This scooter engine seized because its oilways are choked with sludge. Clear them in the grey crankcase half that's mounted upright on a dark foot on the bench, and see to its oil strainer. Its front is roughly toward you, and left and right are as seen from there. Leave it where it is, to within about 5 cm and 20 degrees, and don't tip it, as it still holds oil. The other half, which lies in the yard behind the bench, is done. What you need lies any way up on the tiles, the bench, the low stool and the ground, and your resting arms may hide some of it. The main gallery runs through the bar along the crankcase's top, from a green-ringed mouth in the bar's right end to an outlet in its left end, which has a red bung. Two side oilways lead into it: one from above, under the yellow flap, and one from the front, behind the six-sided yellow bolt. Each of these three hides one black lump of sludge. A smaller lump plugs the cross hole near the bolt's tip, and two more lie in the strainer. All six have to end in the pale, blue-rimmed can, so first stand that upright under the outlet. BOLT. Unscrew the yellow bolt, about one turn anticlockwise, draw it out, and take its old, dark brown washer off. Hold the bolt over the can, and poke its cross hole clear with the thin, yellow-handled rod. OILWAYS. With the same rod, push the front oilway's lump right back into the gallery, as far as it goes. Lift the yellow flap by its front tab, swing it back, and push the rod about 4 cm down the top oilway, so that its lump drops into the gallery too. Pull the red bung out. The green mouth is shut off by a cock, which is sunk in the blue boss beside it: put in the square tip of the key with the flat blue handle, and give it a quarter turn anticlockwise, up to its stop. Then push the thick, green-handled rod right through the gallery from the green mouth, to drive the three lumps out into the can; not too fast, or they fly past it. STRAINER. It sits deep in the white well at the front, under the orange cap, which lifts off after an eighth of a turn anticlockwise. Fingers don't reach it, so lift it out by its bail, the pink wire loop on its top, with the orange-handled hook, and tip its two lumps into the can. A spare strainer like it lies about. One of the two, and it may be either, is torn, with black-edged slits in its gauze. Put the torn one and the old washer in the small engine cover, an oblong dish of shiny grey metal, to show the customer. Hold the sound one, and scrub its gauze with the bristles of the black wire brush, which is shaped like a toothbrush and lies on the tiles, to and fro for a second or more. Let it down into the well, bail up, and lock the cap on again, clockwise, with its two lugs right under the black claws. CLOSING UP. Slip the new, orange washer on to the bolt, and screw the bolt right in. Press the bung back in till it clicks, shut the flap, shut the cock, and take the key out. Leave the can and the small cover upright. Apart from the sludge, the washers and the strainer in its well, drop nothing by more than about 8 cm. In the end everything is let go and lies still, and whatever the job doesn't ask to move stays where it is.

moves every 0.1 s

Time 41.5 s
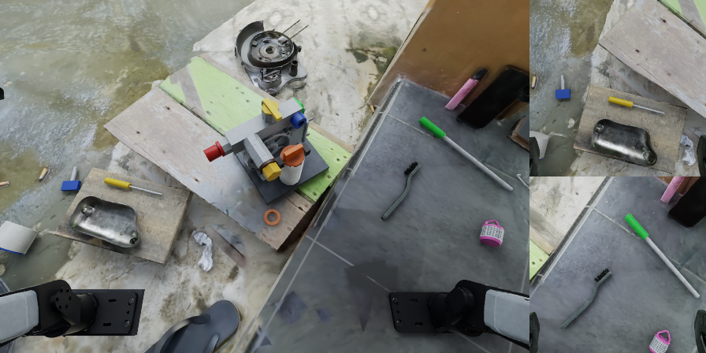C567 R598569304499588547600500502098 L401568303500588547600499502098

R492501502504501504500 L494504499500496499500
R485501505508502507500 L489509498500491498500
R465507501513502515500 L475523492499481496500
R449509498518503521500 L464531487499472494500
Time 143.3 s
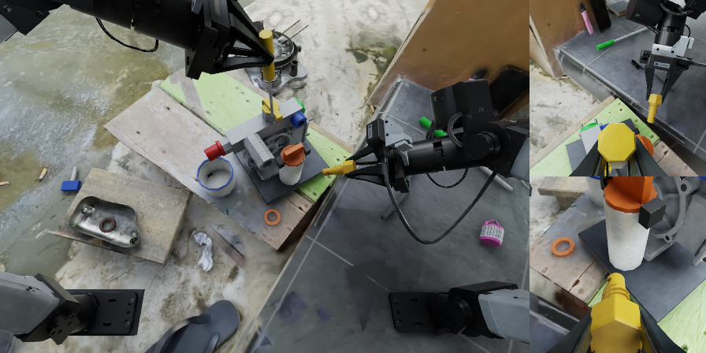C567 R541615298419557509511501599028 L501562314585551512515499401015

L491493495501500499490
L472493488494495500490
L454492480488489500490
L438496476477480501490
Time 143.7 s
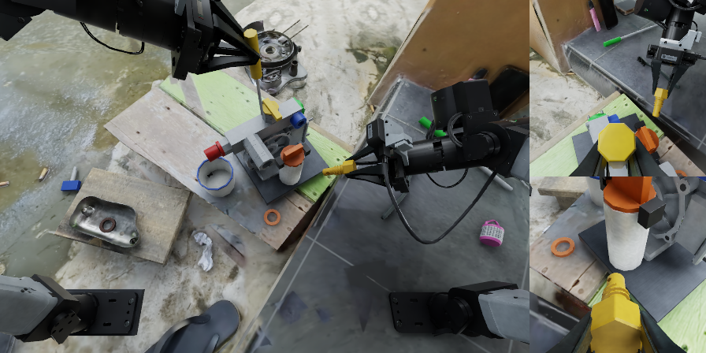C567 R541615298419557509511501599028 L494562315584551518521499402015

L432502471466473502490
L436513467457471502490
L438526465451470502490
L440538465447469502490
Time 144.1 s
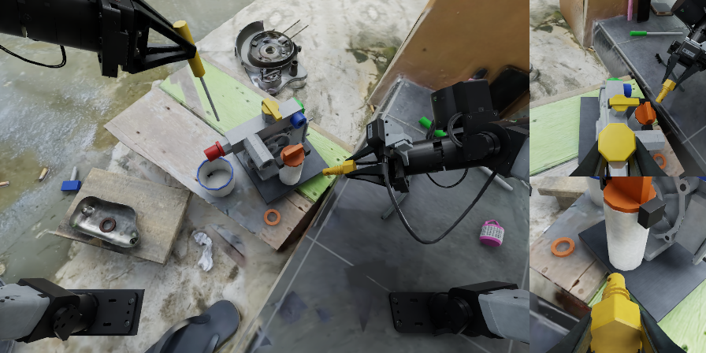C567 R541615298419557509511501599028 L474561314579554530548477415015

L441541464447468501490
L444545465447468500490
L447547465449468499490
L451553466449468499490
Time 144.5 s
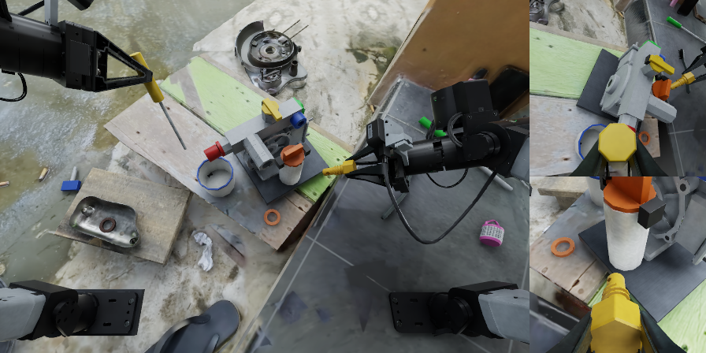C567 R541615298419557509511501599028 L456573314568565533571451449015

L454557467449468498490
L457559467450467498490
L458560468450466498490
L460562468449466497490
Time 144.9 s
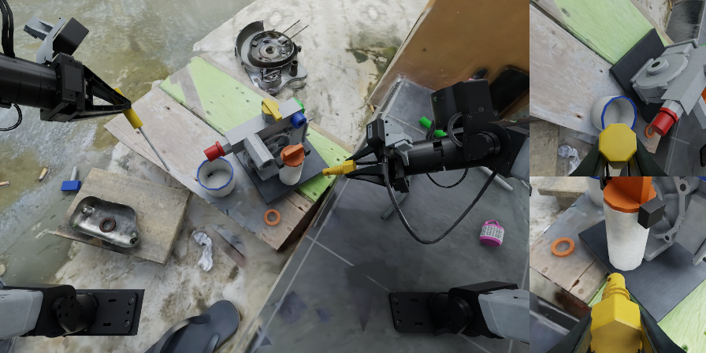C567 R541615298419557509511501599028 L440590314558575531580441493015

L460564469448466497490
L461564467448465496490
L463561466448465496490
L465558464449465495490
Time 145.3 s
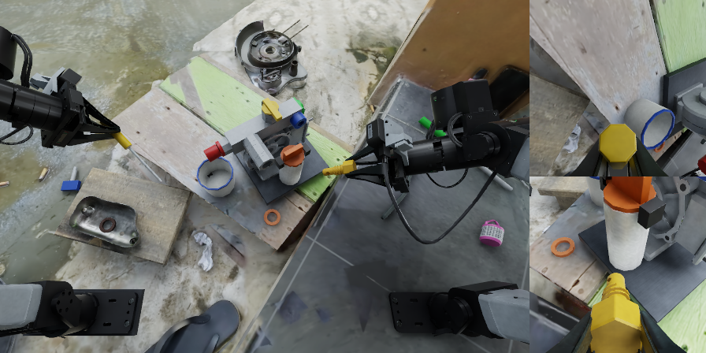C567 R541615298419557509511501599028 L424610314550584520574446541015

L467555464449464495490
L468554464449464495490
L469552465449464495490
L470550468451464495490
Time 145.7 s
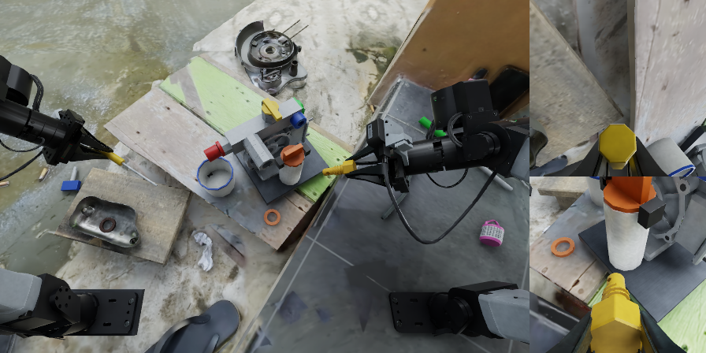C567 R541615298419557509511501599028 L410631313547588505552467579015

L471546473454465495490
L482538477464473495490
L495534477472481495490
L508526474477488494490
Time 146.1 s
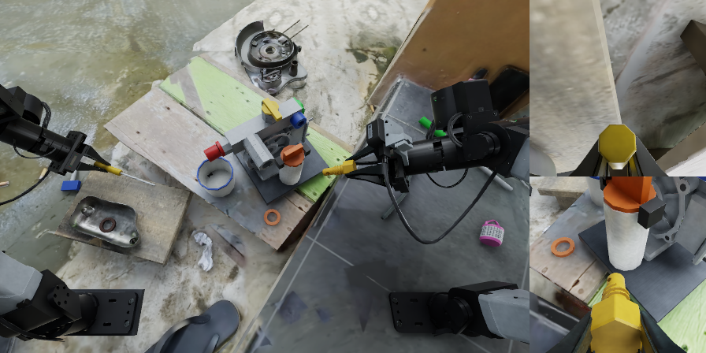C567 R541615298419557509511501599028 L399649313547588498531486594015

L514522473480492493490
L517514470481494492490
L518507467480495492490
L515502468481496494490
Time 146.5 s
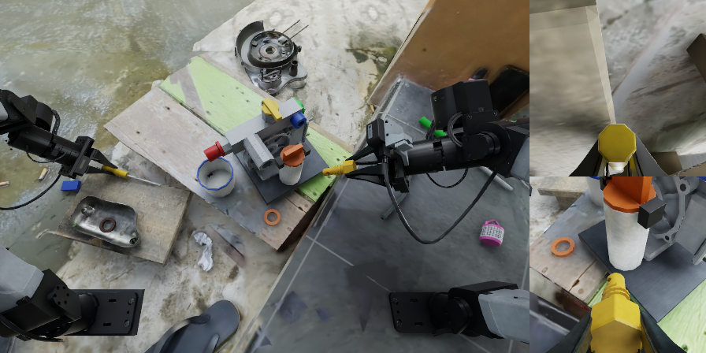C567 R541615298419557509511501599028 L400654314550587498528486595016

L514501468481496495490
L513500468481497496490
L513499467481497496490
L513499468482497496490
L513499468482497496490
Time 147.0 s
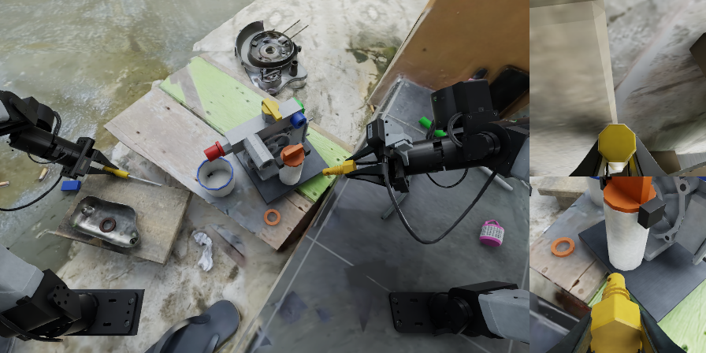C567 R541615298419557509511501599028 L401655313551586497526487596016

L511499470483497496490
L509498472485499497490
L508497475487500497490
L506495479489501498490
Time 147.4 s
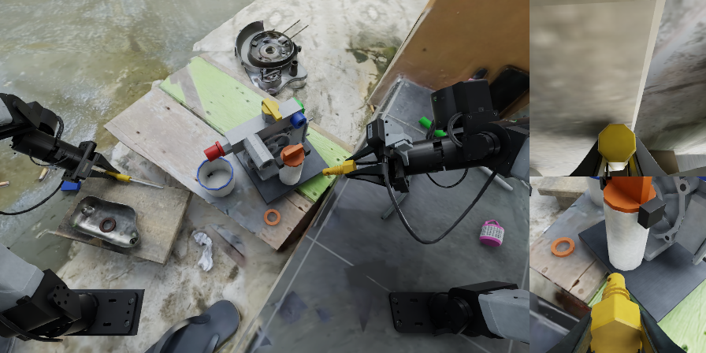C567 R541615298419557509511501599028 L402656310552585493524493597015

L506495481490501498490
L506495484492501497490
L506495489494500497490
L506495494497500497490
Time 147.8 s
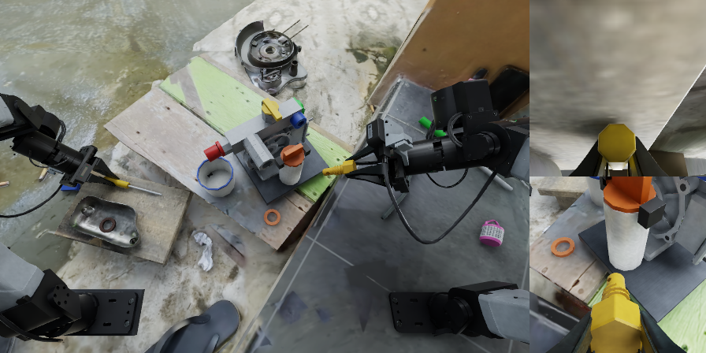C567 R541615298419557509511501599028 L402656306551585486525501597015

L505495498499499497490
L504495502501499497490
L504495504502499497490
L503495505502499498490
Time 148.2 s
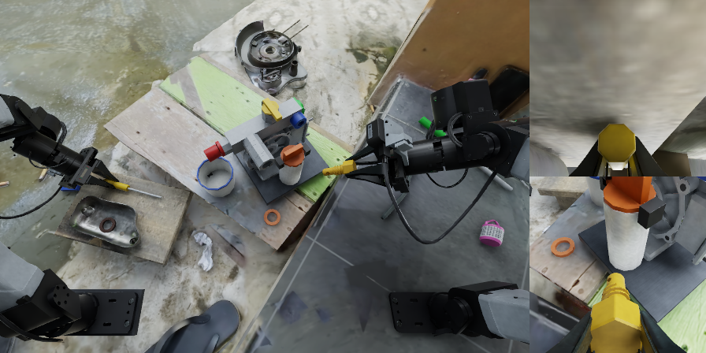C567 R541615298419557509511501599028 L402656305551584484525503597015

L503495505502499498490
L503496505502499498490
L502496505
L501497504
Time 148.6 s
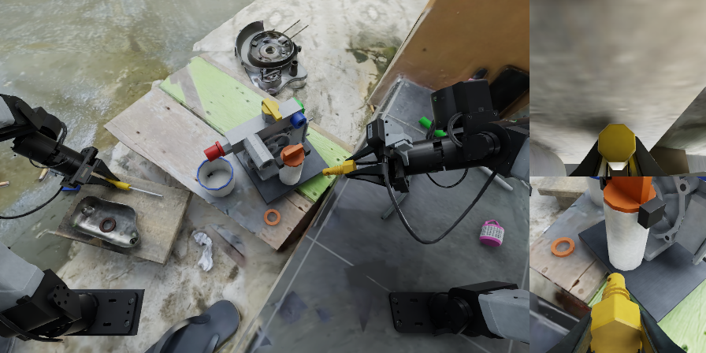C567 R541615298419557509511501599028 L403655305553583485525502597015

L500497503
L499498503
L499498503
L498498502
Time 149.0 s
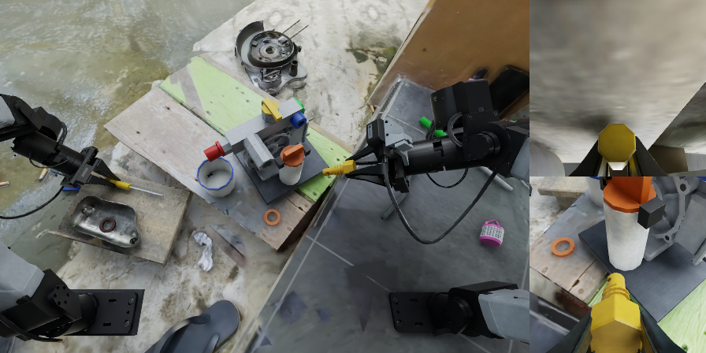C567 R541615298419557509511501599028 L403655305554583485524501597015

L498498502501500501522
L498498502501500501522
L498498502501500501518
L499498502
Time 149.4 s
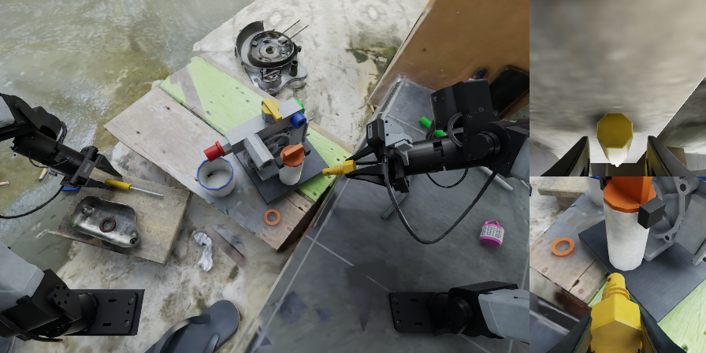C567 R541615298419557509511501599028 L403655306554583485524501597036

L499499501
hold
hold
hold
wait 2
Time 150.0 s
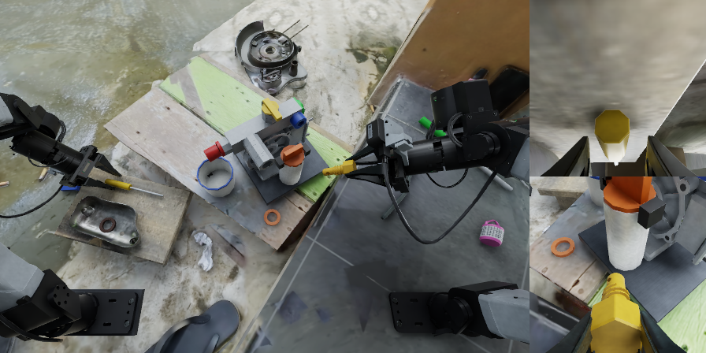C567 R541615298419557509511501599028 L403655306553583486525501597036

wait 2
L497492497499501499500
L494484494497502499500
L492469491501513499500
L492458487506524499500
L501462480512536499520
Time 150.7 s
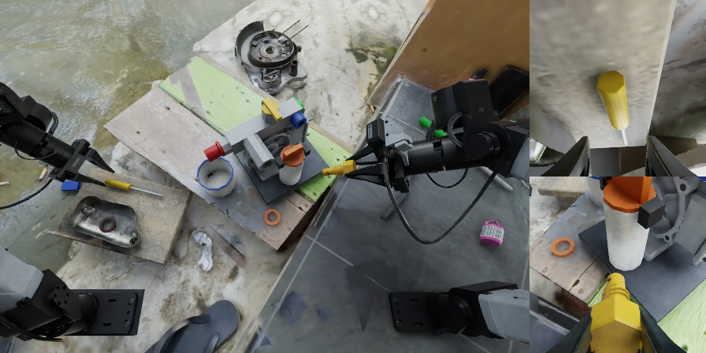C567 R541615298419557509511501599028 L401646305551584483537496593040

L510472474514545498520
L519483468514550498511
L525489464513553497500
L525490463513553497500
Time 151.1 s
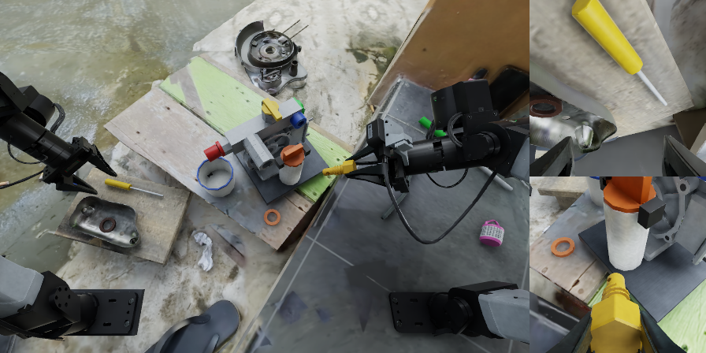C567 R541615298419557509511501599028 L408638298542587475575483564055

L522489466514553497500
L522489469514553497500
L523490470514553497500
L524492471513552497500
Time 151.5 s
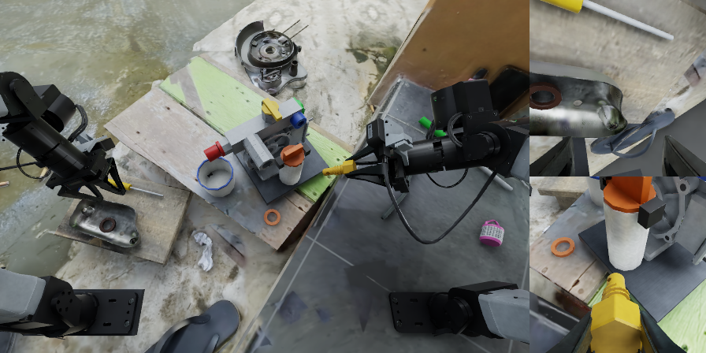C567 R541615298419557509511501599028 L417633289529591471596474513055

L525492472512552497500
L526493475512552497500
L527494476511551497500
L528495477510551497500
